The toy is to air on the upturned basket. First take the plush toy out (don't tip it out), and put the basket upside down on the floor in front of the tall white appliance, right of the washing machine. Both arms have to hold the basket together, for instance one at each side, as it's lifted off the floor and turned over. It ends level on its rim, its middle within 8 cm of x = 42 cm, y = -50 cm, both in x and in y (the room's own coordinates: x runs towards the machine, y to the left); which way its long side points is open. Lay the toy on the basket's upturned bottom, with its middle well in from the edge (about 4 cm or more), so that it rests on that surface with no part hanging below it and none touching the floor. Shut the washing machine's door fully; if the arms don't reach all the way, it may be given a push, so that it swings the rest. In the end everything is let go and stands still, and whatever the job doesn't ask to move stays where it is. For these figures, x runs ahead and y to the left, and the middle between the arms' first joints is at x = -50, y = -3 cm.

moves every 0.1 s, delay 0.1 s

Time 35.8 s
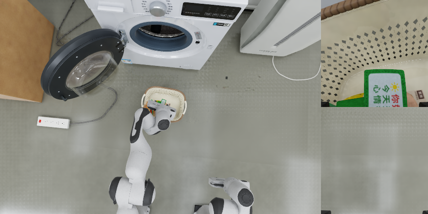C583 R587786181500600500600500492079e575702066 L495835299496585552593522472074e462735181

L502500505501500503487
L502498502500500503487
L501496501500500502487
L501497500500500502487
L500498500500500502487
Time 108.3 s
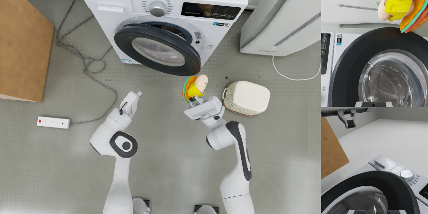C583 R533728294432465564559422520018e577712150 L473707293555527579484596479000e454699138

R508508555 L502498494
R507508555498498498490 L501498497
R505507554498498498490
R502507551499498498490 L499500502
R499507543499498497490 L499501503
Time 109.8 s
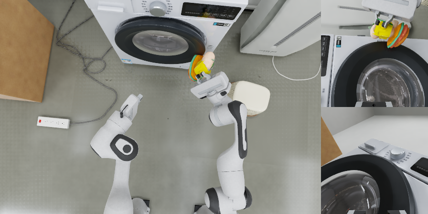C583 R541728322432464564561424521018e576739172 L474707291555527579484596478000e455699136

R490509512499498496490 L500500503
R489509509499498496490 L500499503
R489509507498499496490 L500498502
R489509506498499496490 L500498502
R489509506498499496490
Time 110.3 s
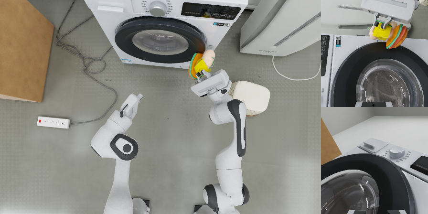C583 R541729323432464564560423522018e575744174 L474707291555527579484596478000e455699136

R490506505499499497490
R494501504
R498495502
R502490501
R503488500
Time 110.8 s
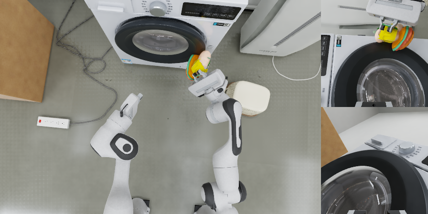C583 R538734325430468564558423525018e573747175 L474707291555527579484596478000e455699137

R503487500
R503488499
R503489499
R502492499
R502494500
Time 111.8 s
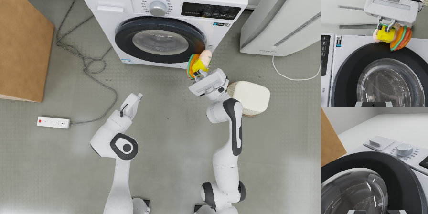C583 R538731325430467563558422524018e574748176 L474707291555527579484596478000e455699137

R502498500
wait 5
R503501491
R505501483
R508501474
R510499467
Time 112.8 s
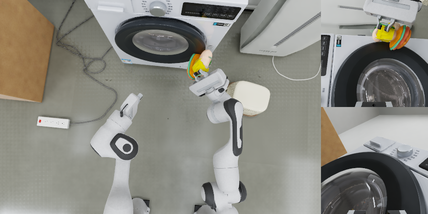C583 R540731324430467563556420521018e575744174 L474707291555527579484596478000e455699137

R510498461498500502490
R506498456497499503490
R508507465489497504490
R512516475481495505490
R517524485475494506490
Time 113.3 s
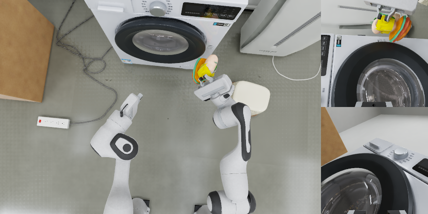C583 R546731317430469565557421524018e578733168 L474707291555527579484596478000e455699137

R522528492472494506490
R525528496471496506490
R526527497471497506490
R525526498471499506490
R525526499472500506490
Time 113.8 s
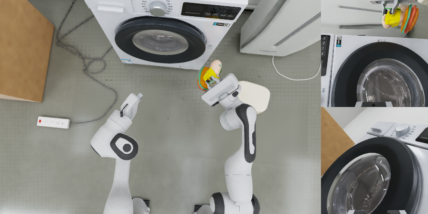C583 R558740318429488569558435548018e581731167 L474707291555527579484596478000e455699137

R525525499473501507490
R526524500473502507490
R527524501474503507490
R528524501474505508490
R529523502475506508490
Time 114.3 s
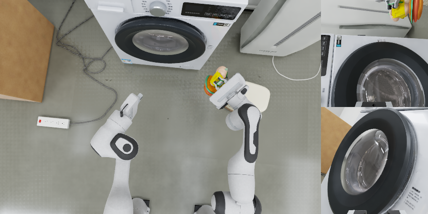C583 R570748319432507573563454563018e583731167 L474707291555527579484596478000e455699137

R529523502475507508490
R529522501476508508490
R530522501476509508490
R530522500477510508490
R530521500478511508490
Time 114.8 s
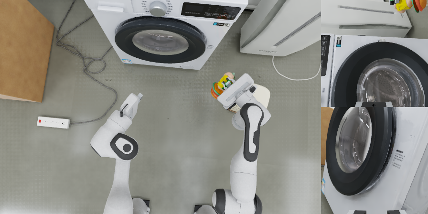C583 R584754320439523576572476565018e584733168 L474707291555527579484596478000e455699137

R530521500478512508490
R530521500479513508490
R530521499479514508490
R531521499480515508490
R532520498481516508490
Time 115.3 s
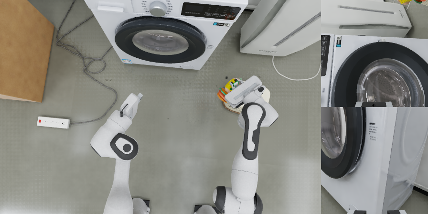C583 R597760321449538577582494556018e586736170 L474707291555527579484596478000e455699137

R533519498482517509490
R534519498483517509490
R535519497483518509490
R536519497484519508490
R536519496484520508490
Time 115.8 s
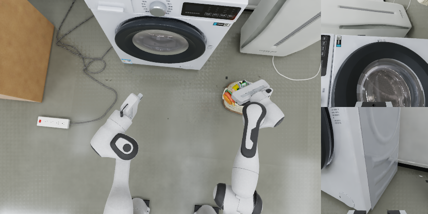C583 R611765320462550578592509539018e587738171 L474707291555527579484596478000e455699137

R536518496485521508490
R537517495486522508490
R538517495488523508490
R540517494489523508490
R540516493490524508490e507507502
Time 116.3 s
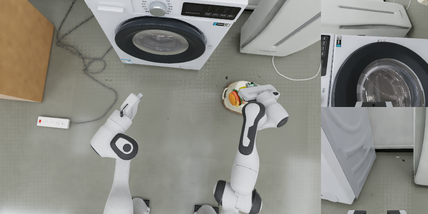C583 R625769319478559578597518514018e588741173 L474707291555527579484596478000e455699137

R542516493490525508490
R542515492492525509490
R544514492493526510490
R546514491494527509490
R547514490495528508490
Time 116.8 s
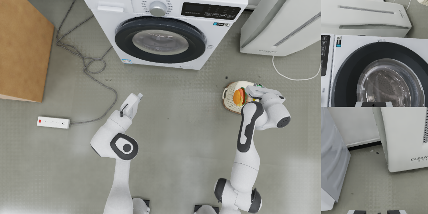C583 R638773318496565576596524484018e589745174 L474707291555527579484596478000e455699137

R547513490497528508490
R546513490498529508490
R546512490500530508490
R546511490502531507490
R541517493502526506490
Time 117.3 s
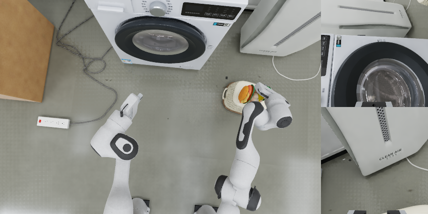C583 R653775316516566573585529455018e591750176 L474707291555527579484596478000e455699137

R535523495502521505490
R532528497502517505490
R533530498503516505490
R533530497503514504490
R534530497503513504490
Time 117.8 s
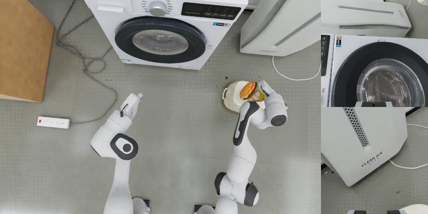C583 R659783317527565571575532442018e594759178 L474707291555527579484596478000e455699137

R530530495502511504490
R526530495502509504490
R522525494501508503490
R520520493501507503490
R519513492501506503490
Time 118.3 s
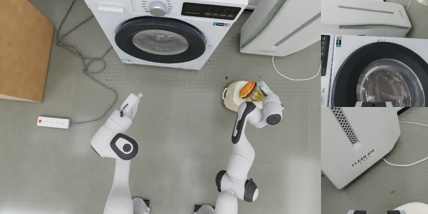C583 R662794318530564571573533439018e597767178 L474707291555527579484596478000e455699137

R519509491501506504490
R520509490501506504490
R520509490501506504490
R519508490501506504540
R519508489500506504540
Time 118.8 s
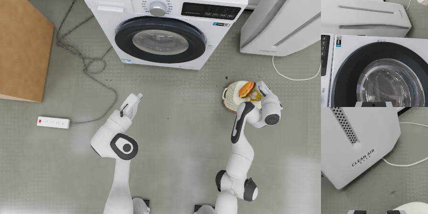C583 R662794318531563571573533440024e598769178 L474707291555527579484596478000e455699137

R518507488500506504540
R516504487500506504533
R507487482500504504517
R498472477500503504509
R492457469498501505500
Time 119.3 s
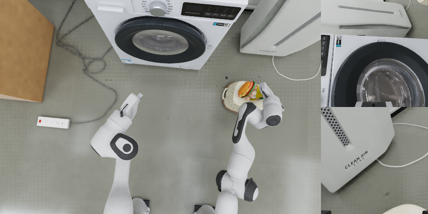C583 R667794315534562570570533437078e596765178 L474707291555527579484596478000e455699137

R487449462496500507500
R485445454494498509500
R485446447492498511500e469407468
R488466455493498510500e478427472
R490485464494498508500
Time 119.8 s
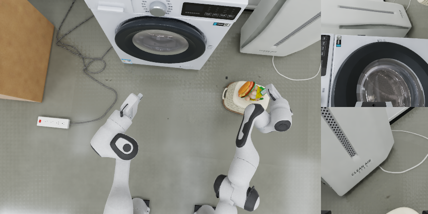C583 R666772306532565569569535436078e589747175 L474707291555527579484596478000e455699137

R489503476495498507500
R490513484495499505500
R491514489495499503500
R492511490496499503500
R494506491497499503500
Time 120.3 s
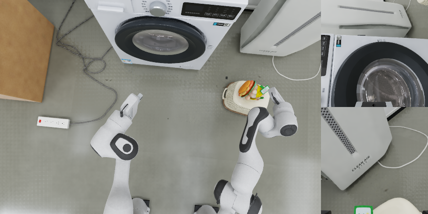C583 R664772302529568568569535436078e587738171 L474707291555527579484596478000e455699137

R497502491498499503500
R500499492
R502499494
R502499497
hold
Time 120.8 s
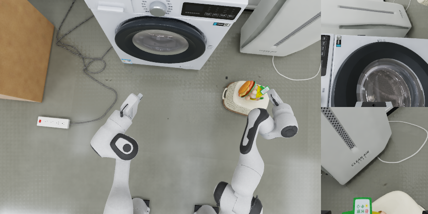C583 R663772300526570567568536436078e586735170 L474707291555527579484596478000e455699137

R500502502
R500502503
R501502503
R502501503
R502500502
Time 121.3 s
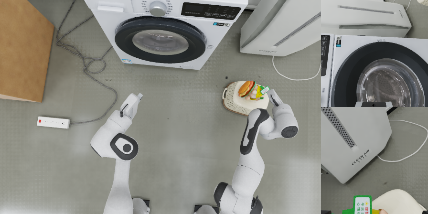C583 R662772300525570567568536436078e586734169 L474707291555527579484596478000e455699137

R502500502
R502500502
R502500502
R501482489498500501500
R499464476496498503500
R498465476496498504500
R496471479497499505500
R494485484498500504500
R494497489498500503500
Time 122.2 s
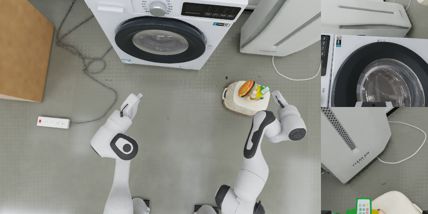C583 R664762296524572566569535437078e586730166 L474707291555527579484596478000e455699137

R494504492
R495504493
R496501494
R498497495
R499495496
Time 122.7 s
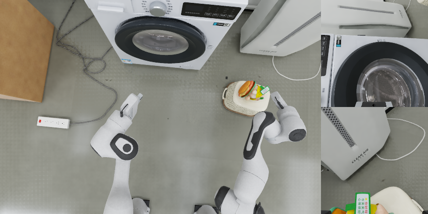C583 R662765294523573564569535436078e585729165 L474707291555527579484596478000e455699137

R500495497
R500497499
hold
R500502502
R500503502
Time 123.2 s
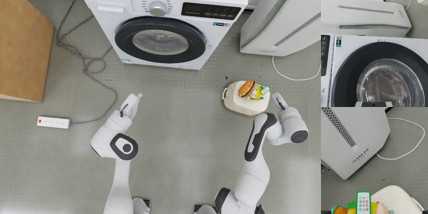C583 R662763293522573564568536436078e584727164 L474707291555527579484596478000e455699137

R500502502
R500501502
R501501502
R501501502
R501501502
R501501502
R501501502
R501501502
R501501502
R501500502
R501499502
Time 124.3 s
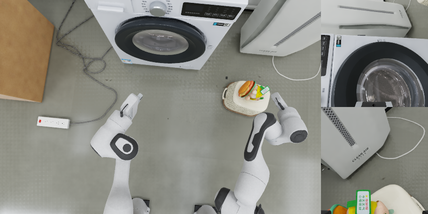C583 R662764293522574564568535436078e584727164 L474707291555527579484596478000e455699137

R501499502
R501499502
R501499502
R501499502
hold
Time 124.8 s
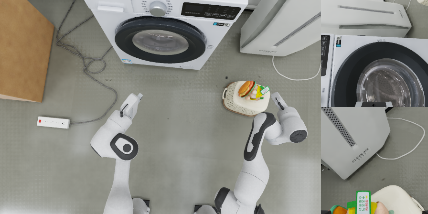C583 R662764293523573564568535436078e584728165 L474707291555527579484596478000e455699137

done
